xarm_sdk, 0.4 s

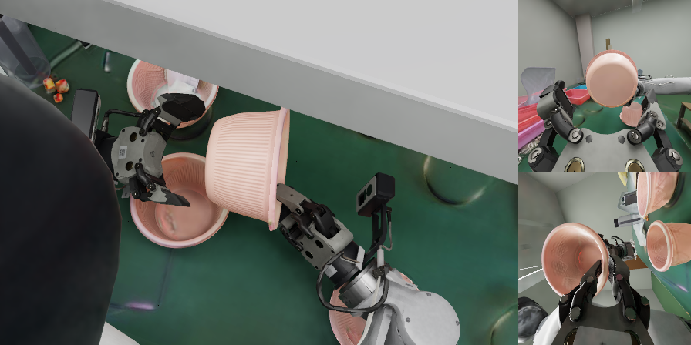R 371 -43 219, 34 94 7, -24 15 -96, 12. L 354 63 286, 30 -82 48, -92 -38 -6, 120. Camera 155 -126 949, 30 15 -94, 45 -89 0
right.set_servo_cartesian([371.2, -42.8, 218.8, -86.0, 15.9, -18.8])
right.set_gripper_position(86)
left.set_servo_cartesian([354.4, 63.1, 286.3, -7.5, -60.8, 119.0])
left.set_gripper_position(848)

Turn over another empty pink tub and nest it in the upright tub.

right.set_servo_cartesian([369.5, -33.9, 215.3, -93.3, 8.5, -19.2])
right.set_gripper_position(0)
left.set_servo_cartesian([372.8, 131.3, 281.7, 17.8, -78.1, 107.8])
left.set_gripper_position(850)
